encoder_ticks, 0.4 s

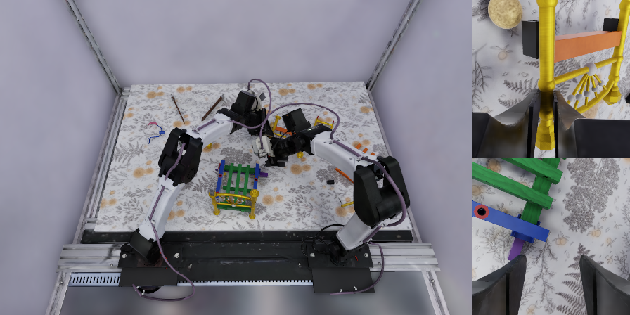R joints 24 95 65 -33 -41 -76, 311 -73 111, 5 74 -67, 93 21 31, 48. L joints -34 141 114 -17 26 -35, 458 -107 55, 31 -72 -62, -30 -69 66, 12. Camera -180 10 949, 51 2 -86, 0 -100 -2
2318,3124,2786,1670,1585,1185,48,1659,3653,3347,1858,2339,1648,12

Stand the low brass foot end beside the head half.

2404,3077,2883,1745,1486,1027,49,1829,3448,3206,1730,2424,1717,0
